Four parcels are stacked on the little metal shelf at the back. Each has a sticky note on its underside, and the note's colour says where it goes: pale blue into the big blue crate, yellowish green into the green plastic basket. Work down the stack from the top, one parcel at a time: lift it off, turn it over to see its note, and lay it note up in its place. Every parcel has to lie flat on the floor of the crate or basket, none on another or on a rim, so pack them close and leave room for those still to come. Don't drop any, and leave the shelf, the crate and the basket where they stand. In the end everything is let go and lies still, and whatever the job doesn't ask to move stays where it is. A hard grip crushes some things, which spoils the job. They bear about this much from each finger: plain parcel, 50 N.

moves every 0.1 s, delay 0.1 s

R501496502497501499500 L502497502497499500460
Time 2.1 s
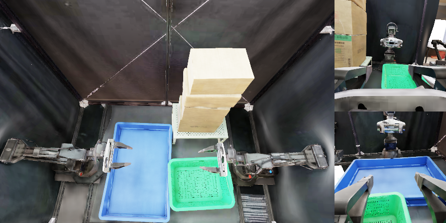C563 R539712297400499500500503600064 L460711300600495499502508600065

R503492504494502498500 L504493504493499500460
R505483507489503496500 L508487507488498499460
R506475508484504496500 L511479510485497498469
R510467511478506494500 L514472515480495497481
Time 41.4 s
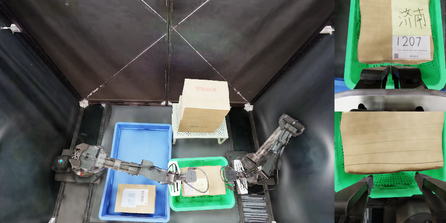C563 R577748278454589495494502600064 L520747277544590502494500600000

R493529501502500503500 L507523511502499497500
R493528501503500503500 L507523512501499497500
R493524501503499503500 L506519512501499497500
R493520502503498502500 L506515512501499497500
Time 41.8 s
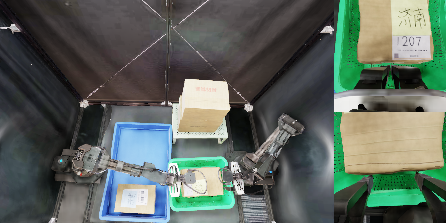C563 R577757277454589495494502600064 L520756276544590502495500600000

R493517503502499502500 L506511512501498497500
R493512503502499502500 L506506513502498497500
R493509503502500503500 L506503513502499497500
R493508503502500503500 L506502512502499497500
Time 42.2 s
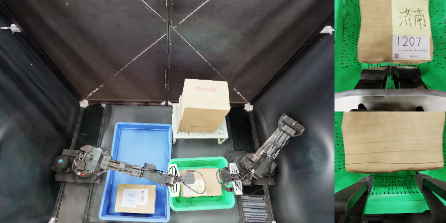C563 R577762277454589495493503600064 L520761276544590502494500600000

R493508502503499503500 L506503512501499497500
R493505502503499502500 L505503511501499497500
R494505502502499502500 L505502511
R495505503 L503503510501499498500
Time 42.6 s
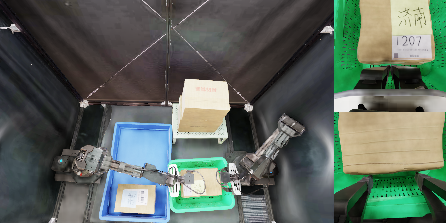C563 R577765277454589495494502600064 L520763276544590502494500600000

R495504503 L503501510
R494502503502499502500 L504500510
R494501503503499502500 L503500510
R495501503503499502500 L503499510
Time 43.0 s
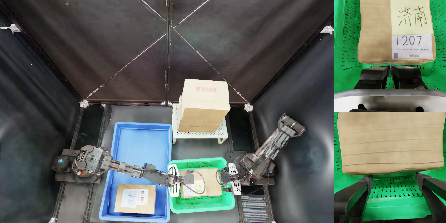C563 R577766277454589495494503600064 L520764276545590502495500600000

R495501503503499502500 L503499510
R495501503503499501500 L504498511
R495501503503499501500 L504498510
R495500503 L504498510
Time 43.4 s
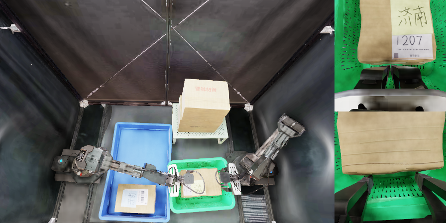C563 R577766277454589495494502600064 L520764276545589502495500600000

R495500503 L504498510
R495500502 L504498510
R495499502 L504498510
R495499502 L504498510
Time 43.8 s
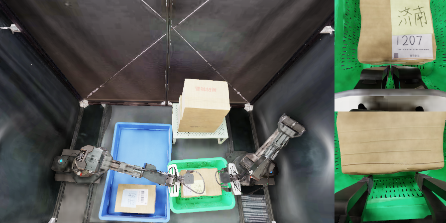C563 R577766277454589496493501600064 L520764276545589502495500600000

R495499502 L504498510
R499498501501499501500 L499501503501498500500
R503497500501498500500 L494505497501497501500
R504493500 L493500498
R504490500 L493495498
R502484500 L495486499
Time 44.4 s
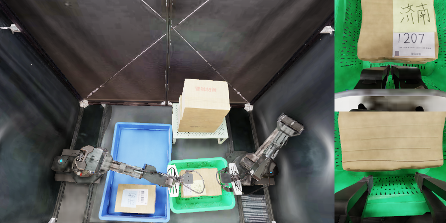C563 R578765277455589495491501600064 L519765276544590504491500600000

R501479500 L496478501
R502468500500502500500 L496465501
R504459501499503500500 L496455500499500497500
R505453505495511498500 L494444502495496496500
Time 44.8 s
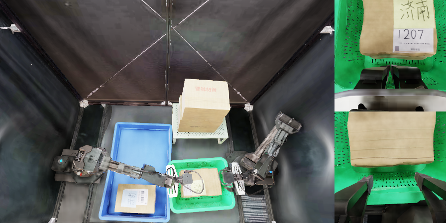C563 R579755277455589496493501600064 L516760277541591505490499600000

R504450509491519496500 L492439505491493495500
R500456513487527495500 L490442512484487494500
R497462516484533495500 L490447519479482494500
R495467517482535495500 L489456526477480494500
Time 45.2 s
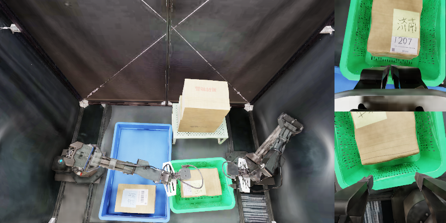C563 R580741280458591495514513598064 L514746276544590497481513597000

R494468517482536496500 L487464526477480495500
R493470517483535496500 L487466525477480494500
R493471517483533496500 L487467524477480494500
R493474517484531497500 L488469527477480494500
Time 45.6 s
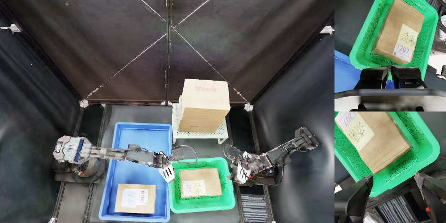C563 R578729286459591492557533575064 L509733285552583482457544579000

R493477518484531497500 L488470528477480494500
R494478517484529497500 L488471530477480494500
R494480517484528497500 L489472530476480494500
R494481518484527498500 L490473531476481495500
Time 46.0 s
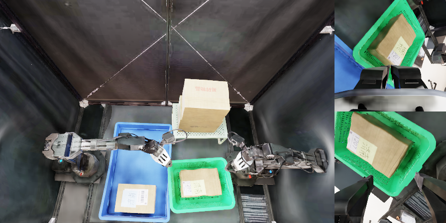C563 R577722292458590490578541547064 L506725293561575475445563555000

R494482518484525499500 L492474532476481495500
R495482519484524500500 L493476533475482496500
R496483520484523501500 L493477533475482496500
R497483521483523502500 L494477535474483496500
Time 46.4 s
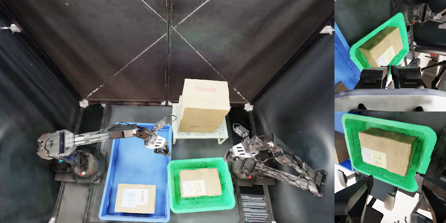C563 R576716299455588486588546512064 L504717303571563469440577520000

R498483522483522503500 L495477535474484495500
R499483524482521504500 L496478535474485495500
R501483525482521505500 L496478536474485495500
R503483528480521508500 L496479536473485495500
